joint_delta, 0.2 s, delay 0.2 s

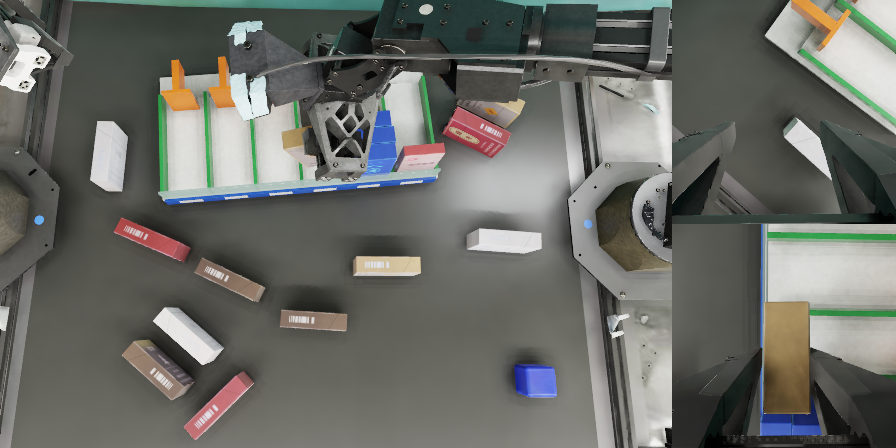R joints -13 13 3 9 53 -24, 77 13 160, -5 36 -93, 99 13 -1, 19. L joints 44 -43 46 -1 60 2, 161 298 216, 31 -32 -90, -73 -69 0, 42. Camera -137 -3 677, 21 -3 -98, 1 -100 4

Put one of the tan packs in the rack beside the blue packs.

R499518542506447494488 L500500500500500500501
